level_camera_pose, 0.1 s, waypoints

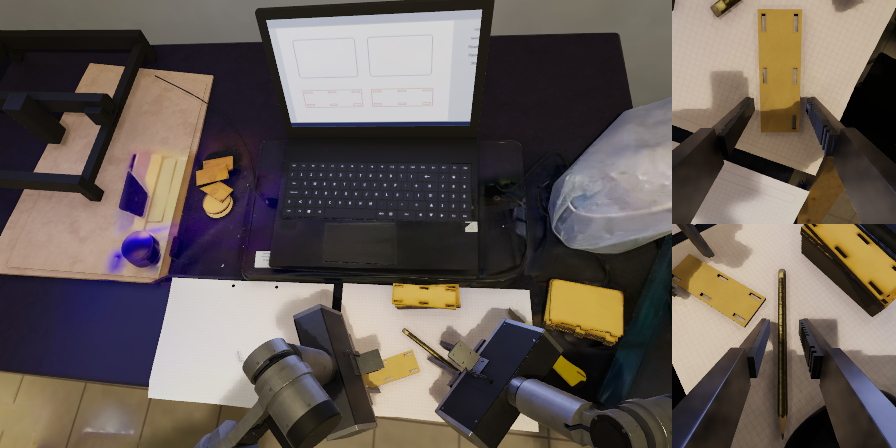R 45 785 132, -46 79 40, 66 0 75, 24. L -67 787 103, 25 97 8, 30 0 -95, 45. Camera 809, -14 90 42, 99 15 0
R511696283454579540566500575024 L483697276525597508530500405045

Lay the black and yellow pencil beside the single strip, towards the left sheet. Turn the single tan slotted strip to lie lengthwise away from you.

R511697283454579540565500576023
